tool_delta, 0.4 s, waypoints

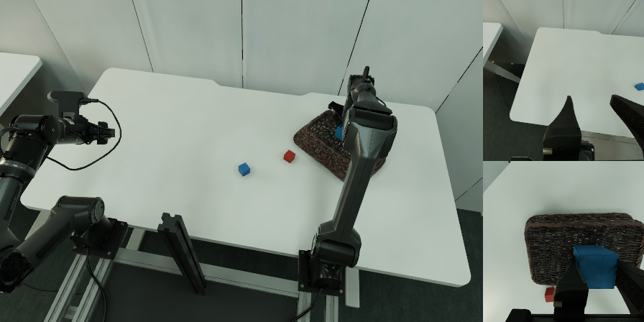R 351 809 692, 12 99 11, 66 0 -75, 50. L -389 630 535, 3 78 63, 100 0 -5, 69. Camera 915, 0 82 57, 100 1 0

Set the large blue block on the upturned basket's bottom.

R498498506501500499458 L500500500500500500501
